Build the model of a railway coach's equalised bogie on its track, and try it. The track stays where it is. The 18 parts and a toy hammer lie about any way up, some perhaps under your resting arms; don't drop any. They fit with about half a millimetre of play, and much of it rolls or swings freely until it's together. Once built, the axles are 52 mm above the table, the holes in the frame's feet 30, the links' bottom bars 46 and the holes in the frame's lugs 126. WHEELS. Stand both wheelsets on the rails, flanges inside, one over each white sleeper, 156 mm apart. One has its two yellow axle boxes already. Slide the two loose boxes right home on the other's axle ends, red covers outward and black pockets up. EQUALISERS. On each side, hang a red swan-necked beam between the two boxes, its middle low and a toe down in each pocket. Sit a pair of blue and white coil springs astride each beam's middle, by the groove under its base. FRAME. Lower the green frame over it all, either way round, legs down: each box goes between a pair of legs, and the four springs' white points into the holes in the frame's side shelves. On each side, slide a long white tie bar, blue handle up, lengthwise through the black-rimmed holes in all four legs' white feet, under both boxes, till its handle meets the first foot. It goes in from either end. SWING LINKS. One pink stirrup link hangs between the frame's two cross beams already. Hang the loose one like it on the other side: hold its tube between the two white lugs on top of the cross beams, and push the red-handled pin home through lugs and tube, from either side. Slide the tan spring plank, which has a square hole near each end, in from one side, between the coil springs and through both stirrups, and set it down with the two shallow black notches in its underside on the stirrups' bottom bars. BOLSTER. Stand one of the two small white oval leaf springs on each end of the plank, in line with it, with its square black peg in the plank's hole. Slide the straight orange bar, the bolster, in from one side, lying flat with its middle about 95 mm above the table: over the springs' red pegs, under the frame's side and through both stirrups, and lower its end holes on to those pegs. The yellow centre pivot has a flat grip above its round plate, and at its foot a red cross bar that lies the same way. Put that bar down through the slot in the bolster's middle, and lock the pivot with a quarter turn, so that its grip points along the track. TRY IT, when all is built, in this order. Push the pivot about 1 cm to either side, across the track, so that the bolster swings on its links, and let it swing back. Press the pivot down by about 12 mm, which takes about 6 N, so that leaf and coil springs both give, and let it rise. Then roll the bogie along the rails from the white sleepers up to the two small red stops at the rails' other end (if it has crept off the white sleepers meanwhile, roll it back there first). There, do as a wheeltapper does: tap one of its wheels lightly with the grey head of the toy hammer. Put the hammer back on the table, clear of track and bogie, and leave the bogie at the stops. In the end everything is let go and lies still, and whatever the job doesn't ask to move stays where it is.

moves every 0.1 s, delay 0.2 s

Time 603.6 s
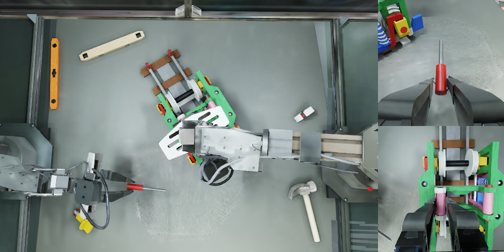C583 R506681274487597522586500551013 L469690236586550491514495599013

L480474547509498509490
L489480546506498512490
L495484543505500514490
L498489535504502514490
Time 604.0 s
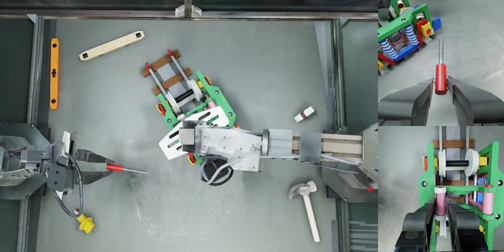C583 R506681274487597522586500551013 L461680254581558499515481597013

L501489535499503513490
L503490536496506513490
L503491532495505511490
L505492532492507509490
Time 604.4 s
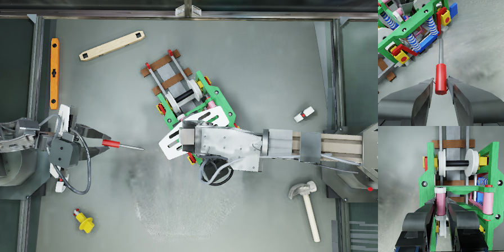C583 R506681274487597522586500551013 L460676267571570496524481595013

L508491533490512508490
L507494526491507506490
L507495524489508503490
L510495524488514501490
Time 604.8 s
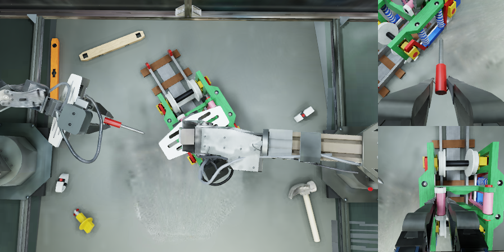C583 R506681274487597522586500551013 L462673277564575483536490593013

L511494530486515498490
L511495529486515496490
L513496526487516494490
L515497525487516492490
